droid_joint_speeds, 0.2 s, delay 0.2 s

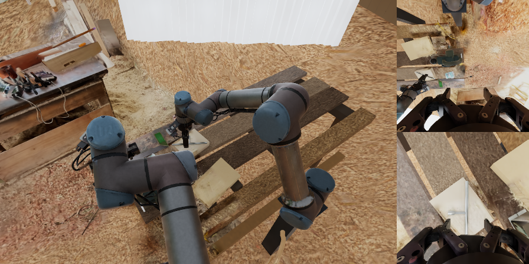R joints 105 -61 93 -122 -90 -46, 578 -10 68, 0 0 -100, -88 48 0, 88. L joints 72 -126 113 -102 -82 -14, 371 362 406, 44 0 -90, 3 100 1, 88. Camera -153 377 1056, 56 -36 -74, -54 -84 0

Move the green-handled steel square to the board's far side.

[0.00, 0.00, 0.00, 0.00, 0.00, 0.00, 0.00, 0.00, 0.00, 0.00, 0.00, 0.00, 0.00, 0.00]
